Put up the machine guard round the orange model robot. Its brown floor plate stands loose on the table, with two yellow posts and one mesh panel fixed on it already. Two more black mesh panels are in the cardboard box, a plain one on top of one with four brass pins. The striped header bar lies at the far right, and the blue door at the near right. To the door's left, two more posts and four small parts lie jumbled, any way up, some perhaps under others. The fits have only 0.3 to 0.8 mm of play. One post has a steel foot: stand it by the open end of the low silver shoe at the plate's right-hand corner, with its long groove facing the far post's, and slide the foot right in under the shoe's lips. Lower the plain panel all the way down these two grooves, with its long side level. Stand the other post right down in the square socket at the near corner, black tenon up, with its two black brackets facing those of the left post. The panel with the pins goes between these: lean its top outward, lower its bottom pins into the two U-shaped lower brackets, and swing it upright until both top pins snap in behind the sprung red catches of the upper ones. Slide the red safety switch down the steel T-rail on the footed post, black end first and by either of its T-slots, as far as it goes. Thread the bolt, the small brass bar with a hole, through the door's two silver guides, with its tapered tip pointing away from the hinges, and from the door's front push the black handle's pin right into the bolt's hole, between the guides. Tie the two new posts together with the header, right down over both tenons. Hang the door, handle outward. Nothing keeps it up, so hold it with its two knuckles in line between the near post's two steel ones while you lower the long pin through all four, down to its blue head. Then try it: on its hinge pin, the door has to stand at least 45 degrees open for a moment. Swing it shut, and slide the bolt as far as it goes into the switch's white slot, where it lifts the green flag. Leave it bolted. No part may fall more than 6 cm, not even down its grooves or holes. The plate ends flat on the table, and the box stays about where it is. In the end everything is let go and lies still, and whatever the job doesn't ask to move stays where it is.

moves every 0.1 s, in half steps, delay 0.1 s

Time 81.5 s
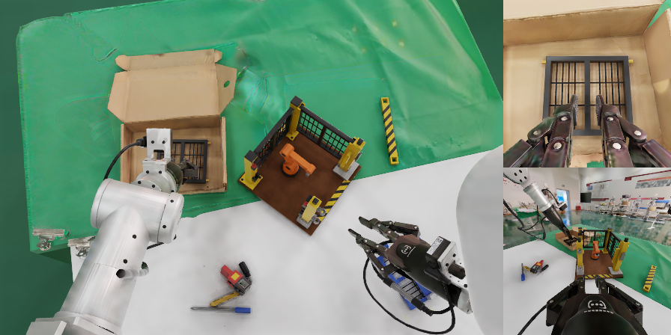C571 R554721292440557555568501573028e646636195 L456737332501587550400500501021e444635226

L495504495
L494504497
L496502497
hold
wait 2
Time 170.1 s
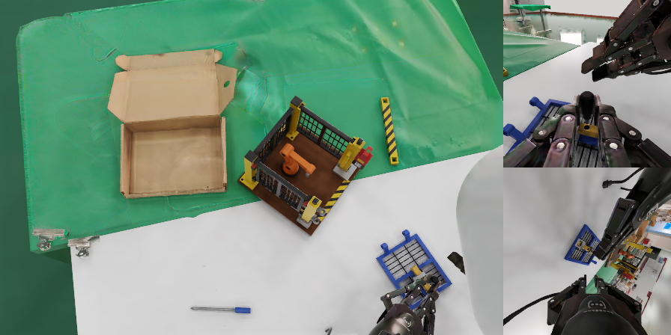C571 R605727277461558572433429520022e652616183 L593728265568526568429502571015e502653173

L500506500
L500504502
L499502504
L499502504
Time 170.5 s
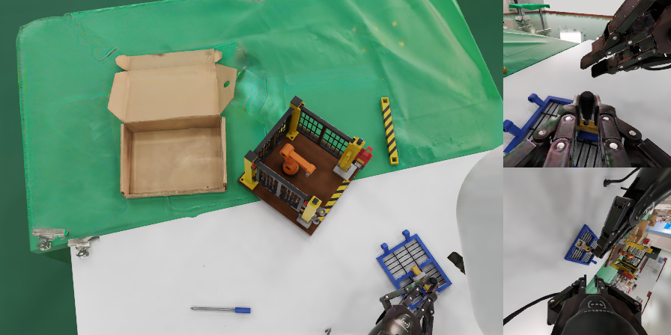C571 R605727277461558572433429520022e652616183 L592730264569527568429502571015e503653174

L500502502
L502502502e491504507
L502502502e489506508
L505504497
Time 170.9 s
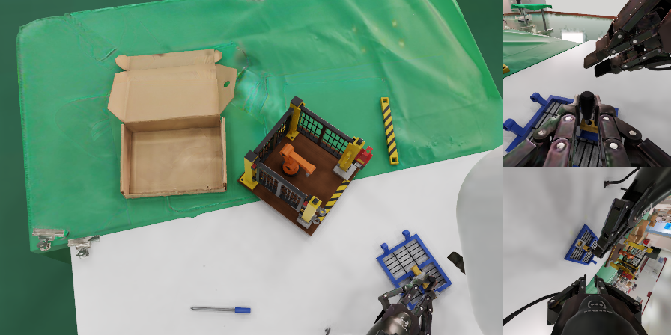C571 R605727277461558572433429520022e652616183 L592730265568526568429502570015e502654175

L502504498
L500504500
L500504500
L500504502
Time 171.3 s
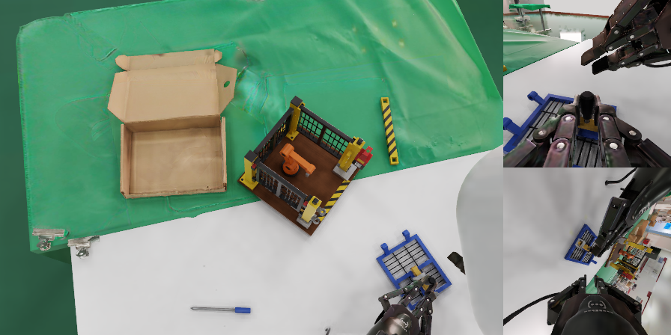C571 R605727277461558572433429520022e652616183 L592731265569526568429502571015e502654176

L500508502
L502510502
L502508502
L499504504e490506511
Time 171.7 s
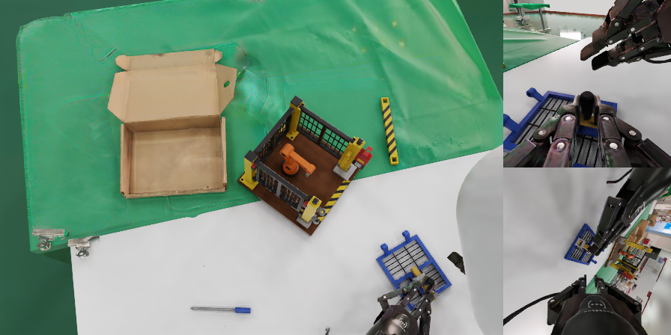C571 R605727277461558572433429520022e652616183 L592733264569527568429502571015e502655178

L499502504e488506510
L505504497
L503506496
L502506498
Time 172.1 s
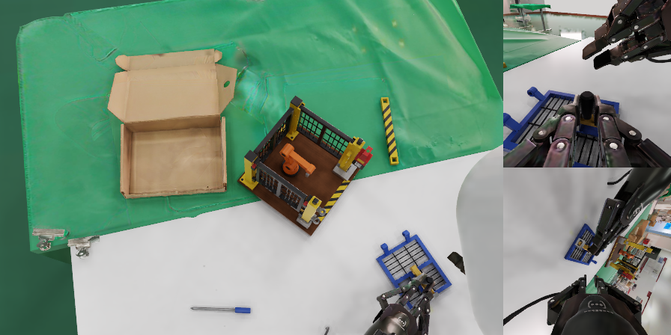C571 R605727277461558572433429520022e652616183 L592734265569526568429501571015e501656179

L502506498
L500506498
L500506498
L500506498
